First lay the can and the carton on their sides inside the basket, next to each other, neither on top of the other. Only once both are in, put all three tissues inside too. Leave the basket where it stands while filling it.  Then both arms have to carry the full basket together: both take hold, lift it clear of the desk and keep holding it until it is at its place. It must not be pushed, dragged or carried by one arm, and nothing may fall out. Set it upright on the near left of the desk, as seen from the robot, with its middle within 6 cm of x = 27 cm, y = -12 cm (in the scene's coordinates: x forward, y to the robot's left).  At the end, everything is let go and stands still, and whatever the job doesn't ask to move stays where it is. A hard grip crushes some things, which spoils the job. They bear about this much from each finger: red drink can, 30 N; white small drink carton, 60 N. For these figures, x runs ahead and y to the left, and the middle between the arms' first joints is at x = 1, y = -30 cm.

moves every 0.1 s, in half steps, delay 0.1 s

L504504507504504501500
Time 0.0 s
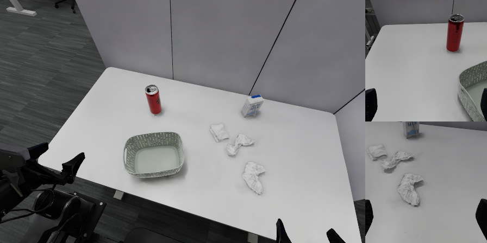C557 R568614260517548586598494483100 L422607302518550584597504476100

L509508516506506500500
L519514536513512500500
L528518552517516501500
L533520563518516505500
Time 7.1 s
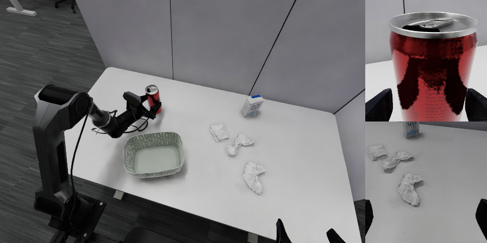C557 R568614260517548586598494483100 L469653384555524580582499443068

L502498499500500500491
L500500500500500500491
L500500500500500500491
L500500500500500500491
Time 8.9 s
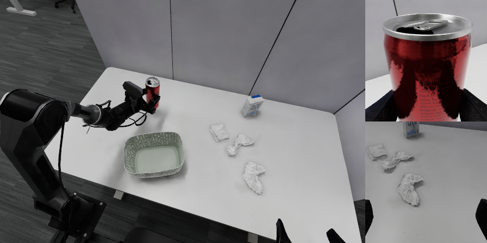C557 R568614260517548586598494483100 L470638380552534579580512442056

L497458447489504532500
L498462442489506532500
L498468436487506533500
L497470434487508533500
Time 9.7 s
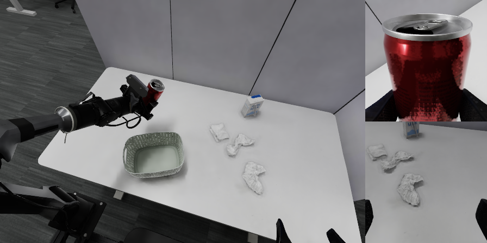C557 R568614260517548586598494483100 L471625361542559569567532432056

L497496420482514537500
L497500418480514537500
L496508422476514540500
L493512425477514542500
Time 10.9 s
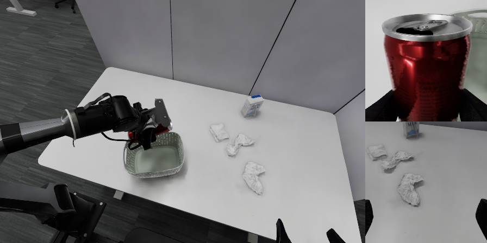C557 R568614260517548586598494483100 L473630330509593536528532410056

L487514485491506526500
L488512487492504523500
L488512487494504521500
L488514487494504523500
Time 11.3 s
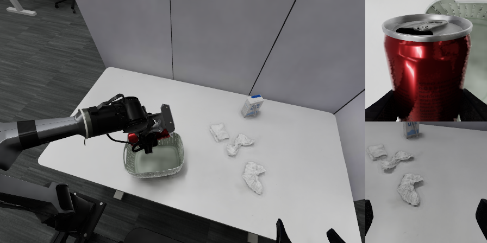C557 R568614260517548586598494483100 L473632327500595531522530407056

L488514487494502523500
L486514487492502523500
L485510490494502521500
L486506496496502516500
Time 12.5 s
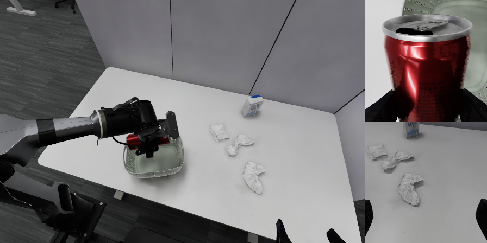C557 R568614260517548586598494483100 L472635324488596526515528405056

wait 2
L501512502499500502500
L499522502
L499548504495500506500
L498570507492500509500
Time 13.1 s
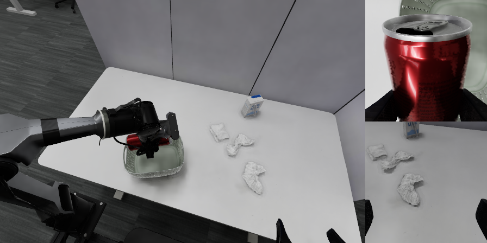C557 R568614260517548586598494483100 L471637324485596525514528405056

L498588507490500509500
L500588506492500509500
L499564504495500504500
L501552504497498503500
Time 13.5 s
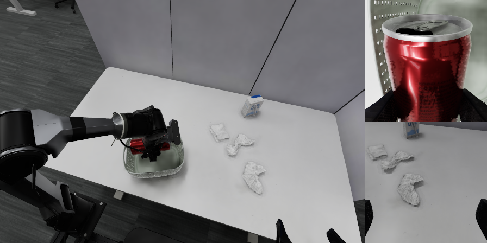C557 R568614260517548586598494483100 L471649325479596521512523404056

L501546502
L499538502498498501500
L499536502
L499532502
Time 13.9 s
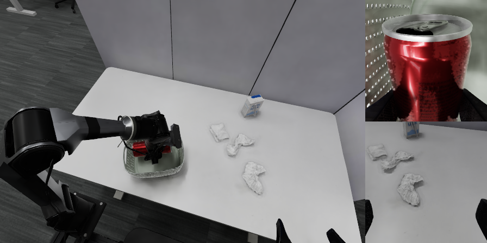C557 R568614260517548586598494483100 L471656325478596519512522403056

L498530501
L498520499
L498518499
L498520501
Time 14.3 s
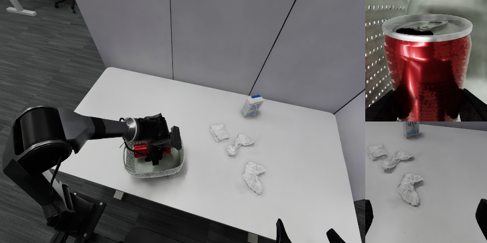C557 R568614260517548586598494483100 L471659326478596519511522403056

L498522501
L498524501
L498520499
L498514499499498498514
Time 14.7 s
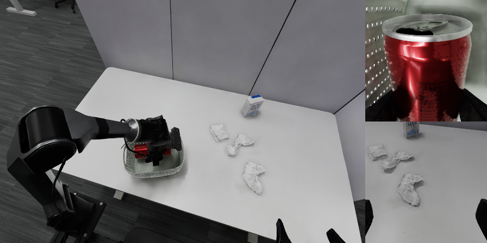C557 R568614260517548586598494483100 L471662326478596519511522403056

L498508499499498498509
L498506499
L498504499
L498504499
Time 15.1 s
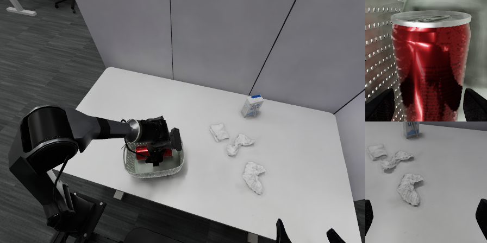C557 R568614260517548586598494483100 L471663326478596519512522403066

L498504499
L498504499
hold
hold
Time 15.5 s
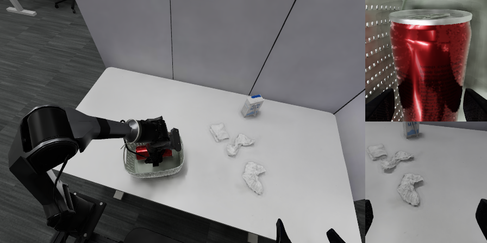C557 R568614260517548586598494483100 L470663326478596519512522403066

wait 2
R501504512498496499500 L503488497
R504508522493494498500 L505476494
R507518546488490495500 L511450488
R513524565483488492500 L516424485
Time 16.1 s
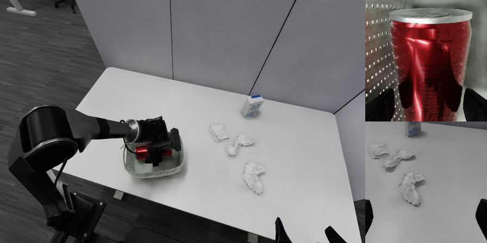C557 R568615262515550585599494486100 L470662326478596519512522403066

R514524571485490490500 L516406485503500495500
R516520568486492489500 L512400484506500492500
R514516556491496490500 L508410485506500492500
R512516557492494488500 L491414490505494488500
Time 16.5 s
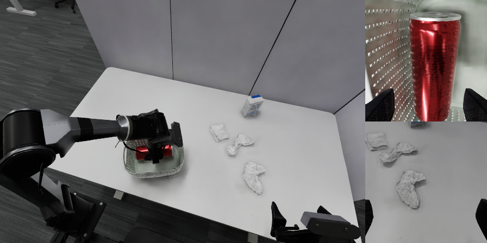C557 R570619272513558581599490491100 L472649324480596522514525404066

R513518559492494486500 L475416493504486484500
R510518555492494488500 L467426495502484485500
R512520561492496488500 L446448499498474486500
R513524571494496487500 L425470501492464488500
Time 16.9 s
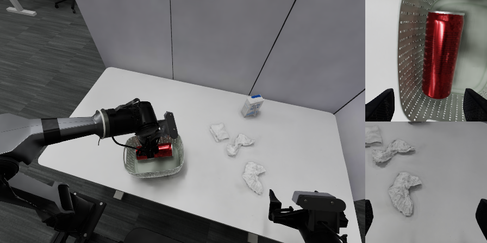C557 R572622280514562577599484495100 L470637324487596524523526406066

R509516554497496490500 L441484498491472492500
R509514560500494492500 L443490496491470492475
R510516570500494492500 L439490497491466490475
R509510558500494492500 L451492496493474492487
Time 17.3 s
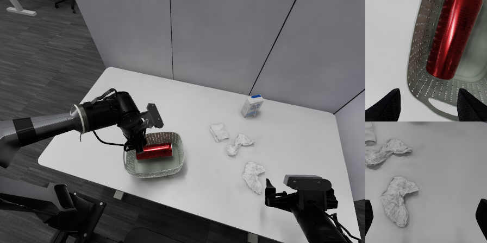C557 R573627289515564575598479498100 L459634325488598518540522411048

R511508566505494494500 L449492498493470492500
R513510573507492496500 L447494497493468490500
R510508564507494496500 L456494498493472492500
R510508570509492495500 L456494498495472491500
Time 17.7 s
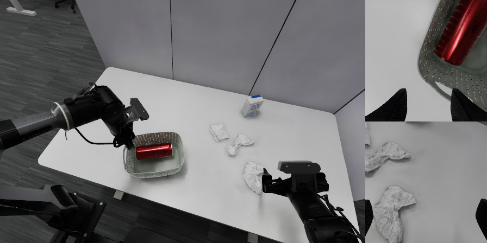C557 R575631299515565575597477501100 L450634326490599513557517420041

R512514578508490498500 L453494497495468491500
R510508570510492499500 L460494497495472491500
R511510574511490503500 L460494497495470491500
R512514578514490504500 L456494498495468491500
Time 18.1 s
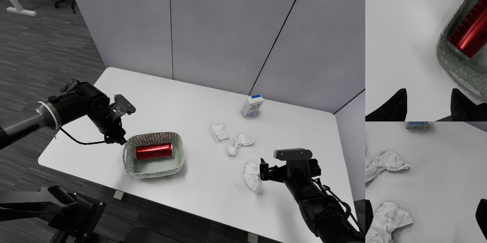C557 R577635309512563576597476504100 L443634326492599510571513430041

R511510572512490505500 L462494497497472490500
R509510574514488506500 L460494497497470490500
R509514581517486510500 L460494497497468490500
R509512572515488510500 L464496498497472490500
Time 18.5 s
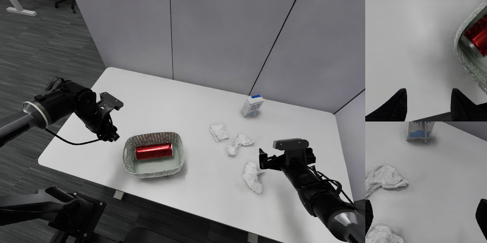C557 R579638320506560580597479508100 L435633327495600508583509444041

R509512574518486511500 L464496498497470490500
R509514581518484513500 L460494499497468490500
R508512571518486511500 L468494497500472492500
R506512571521484515500 L464494498500470492500
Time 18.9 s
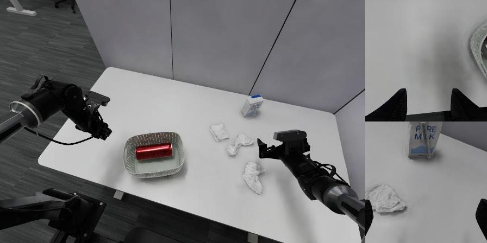C557 R581642332497553584598485513100 L428633327498600506592505461041

R508514577523480516500 L460494499499468490500
R509510566519484515500 L466494499499472490500
R507510567522480517500 L465494500499470490500
R507512573526478517500 L460494499501466489500
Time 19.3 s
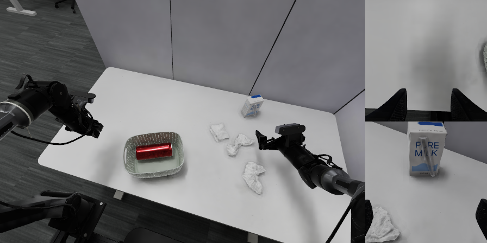C557 R582645343485544588598491520100 L421633328500600506598501479041

R507508558523482514500 L470494498500474492500
R505510559525480516500 L466494499502470491500
R505510561525478516500 L463494502501468489500
R506506550522482512500 L469494501502474491500
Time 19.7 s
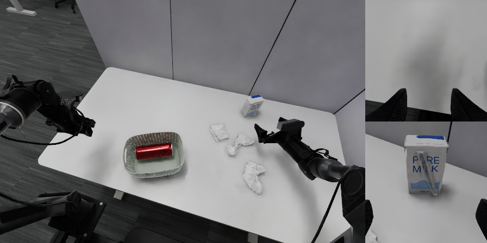C557 R584648353473531591596497529100 L415633328503600507600497497041

R502500527513488509500 L470494503502474491500
R499496511507494504500 L468494505502474491500
R499494504504496501500 L466494506501472489500
R501494504 L471494506502476491500
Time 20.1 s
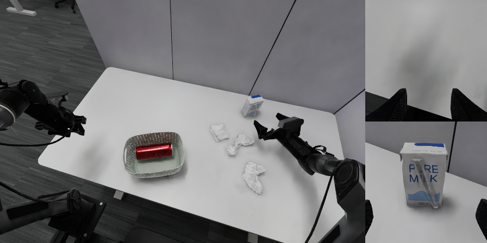C557 R584650358466524591594499535100 L408633328506599508599493514041

R501494502 L478494509502482493500
R501494502 L483494507502486493500
L486494508502488493500
L488492508503490495500
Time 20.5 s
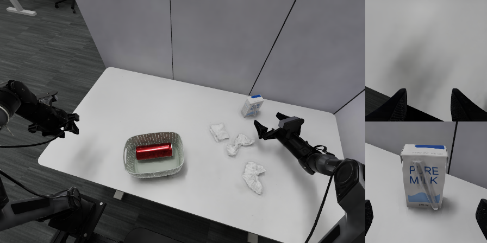C557 R584649358466524591593499536100 L404633329508599509596490526041

L488492508503490495500
L488492508503490495500
L492494507503494495500
L498494507
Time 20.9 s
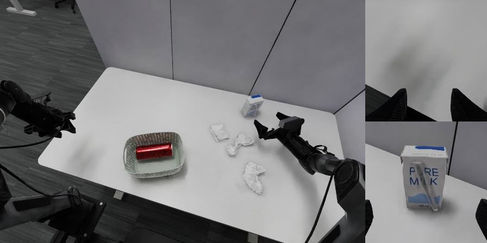C557 R584649358466523591593498536100 L401632329509599511594488532041

L502494506
L504494505
L504494505
L504494505
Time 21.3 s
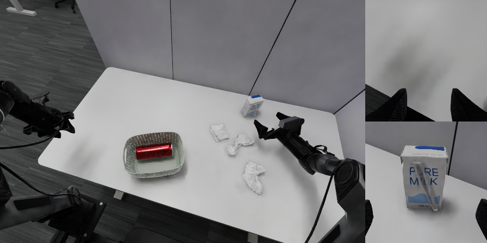C557 R584649358466523591593498536100 L401632329509599511594488533041

L504494505
L503496503
hold
hold
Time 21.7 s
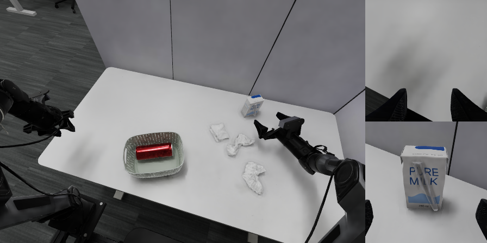C557 R584649358466523591593498536100 L401632330510599512594487533041

hold
R496506509502502501491
R493510519505504503491
R483518540510510505488
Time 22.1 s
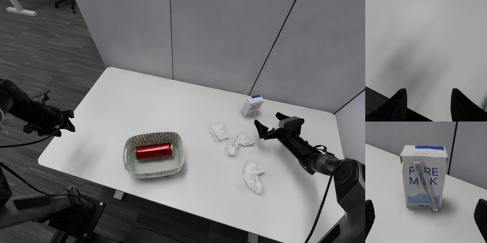C557 R584650358466523591594499535094 L401632330510599512594487532041

R473522558512514507492
R469522565514514504500
R474518562513512502500
R484512546511510501500
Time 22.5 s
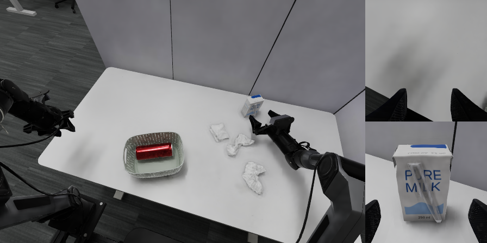C557 R580654367471517594595501530085 L401632330510599512594487532041

R488506539509508502500
R491504534508506500500
R491502532506504500500
R492500521
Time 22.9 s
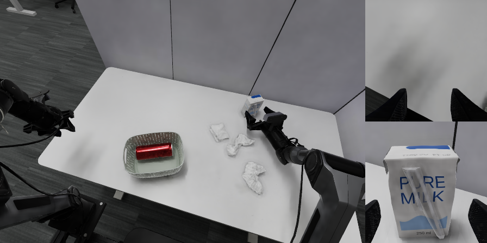C557 R579656373474513596597500526085 L401632330510599512594487532041

R493500519
R494500516502502499500
R493504519
R493506519502502499500
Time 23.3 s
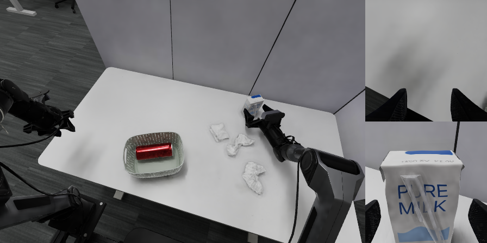C557 R578656376474510596597500526085 L401632330510599512594487532041

R494506521
R494506516
R496504509500502500491
R497504505498502501491
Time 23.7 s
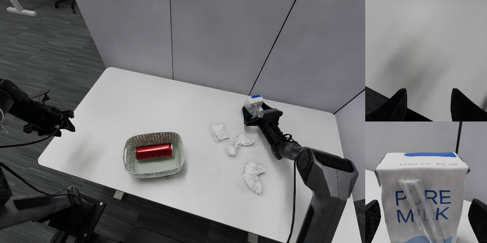C557 R577656379474509596597499526083 L401632330510599512594487532041

R499504502498502501482
R499502502498502501482
R499502502499502498482
R501502502499502498482
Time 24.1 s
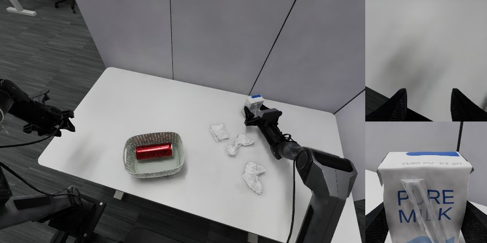C557 R577656379474509596597500526063 L401632330510599512594487532041

R501502502498502499482
R501502502498500501482
R500502500498500501491
R500502500500500500491
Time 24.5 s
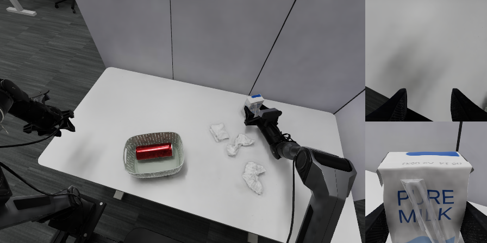C557 R577656379475509596597499525061 L401632330510599512594487532041

R500502500499500498491
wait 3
R502492499
R502482499
R510480505501488502490
R517478510503478503490
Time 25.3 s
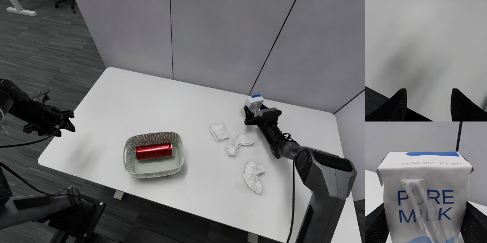C557 R577656379475510596597499525061 L401632330510599512594487532041

R523478514502468501490
R525480516504466501490
R523480516505466503490
R520480513504466505490
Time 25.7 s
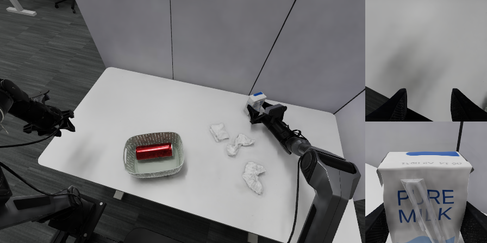C557 R580656382461511592592499539061 L401632330510599512594487532041

R517480510504466505490
R514480506504468505490
R507480502504476505490
R504480501503480503490
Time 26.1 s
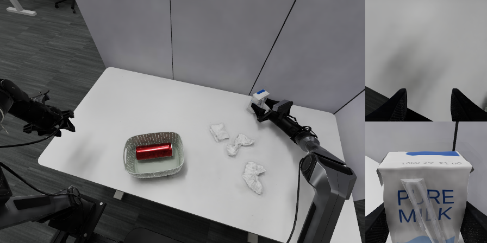C557 R584656385448511585585500553061 L401632330510599512594487532041

R504482501504480501490
R504482501504482501490
R503488497502488501490
R501494496502492501490
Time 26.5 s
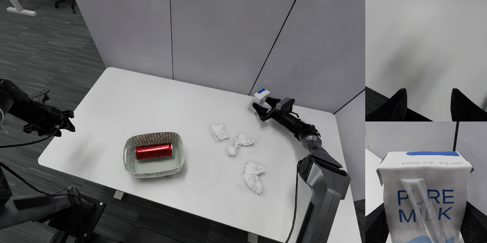C557 R585656386441511580581499559061 L401632330510599512594487532041

R501496496502492501490
R501496496502494501524
R500496494502496501524
R500496494502496501516
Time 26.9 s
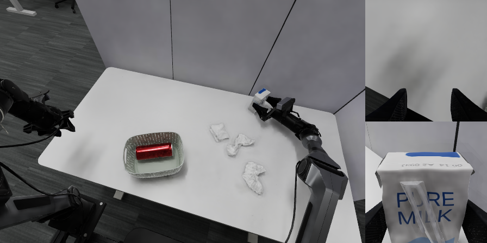C557 R586656386440510579579499561075 L401632330510599512594487532041

R500496494
R500496494
R500496492
R498496494
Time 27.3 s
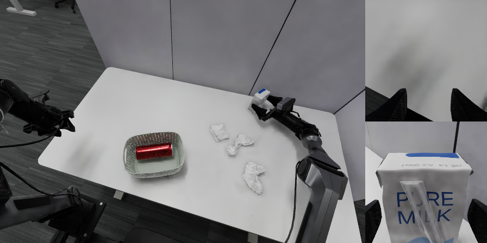C557 R586656386439510579579499561083 L401632330510599512594487532041

R499498496
hold
hold
hold
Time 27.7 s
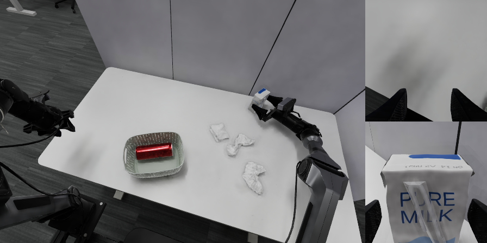C557 R586656385438509578578499562083 L401632330510599512594487532041

hold
R505500494498502501500
R509500489
R519500474496508499500
R529492462495510497500
R531484458498516499500
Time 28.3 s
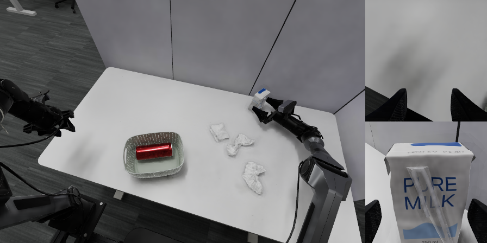C557 R587658382439511579579501561083 L401632330510599512594487532041

R531480458498520499500
R524480462498524501500
R517482466496528501500
R510482470496532499517
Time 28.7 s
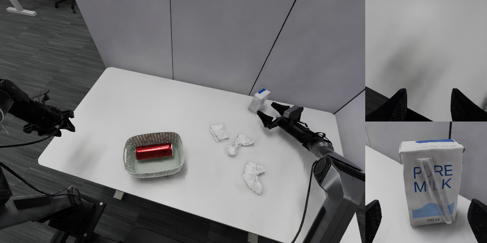C557 R590656375446513583584503554083 L401632330510599512594487532041

R504482472493534498517
R502482470493536496509
R495482468492536494500
R489484470494538493500
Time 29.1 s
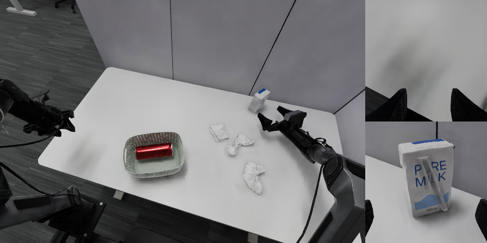C557 R592654369462517591593505537099 L401632330510599512594487532041

R488486472494538493500
R486488481494538495500
R485490486496536495500
R485494490497534497500
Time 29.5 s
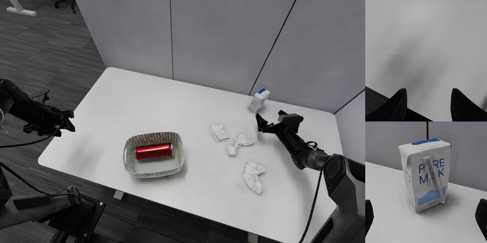C557 R589652365481521596598503518099 L401632330510599512594487532041

R483496492498532499500
R482498495498532499500
R480498497498532499500
R480498497498530499500
